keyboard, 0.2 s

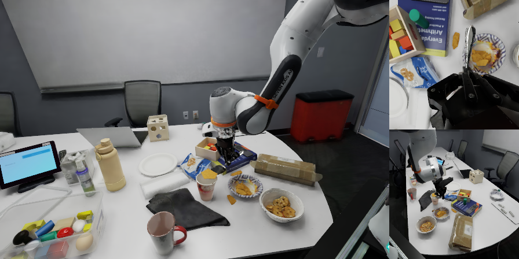R 112 496 700, 11 98 18, 57 9 -82, 7. Camera 630, -3 42 91, 100 7 0

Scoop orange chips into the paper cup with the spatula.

> a2 r3 s1 i1 l2 x6
